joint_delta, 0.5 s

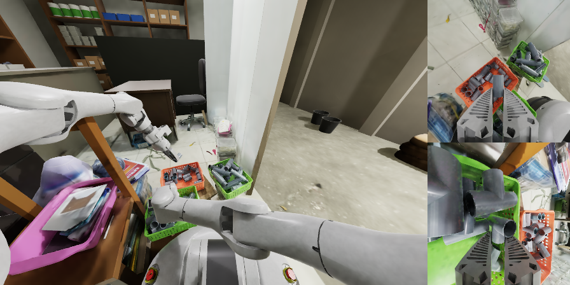R joints -9 25 -85 -46 -34 -53 39, 482 268 55, 48 18 -86, 81 29 51, 36. L joints -51 42 120 -58 -89 57 -36, 628 262 257, 17 -35 -92, -44 -86 24, 28. Base. Camera 39 23 759, 84 0 -54, 0 -100 0

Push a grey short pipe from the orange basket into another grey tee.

R499500500500500499499515 L500500500500500500500472 B500500500
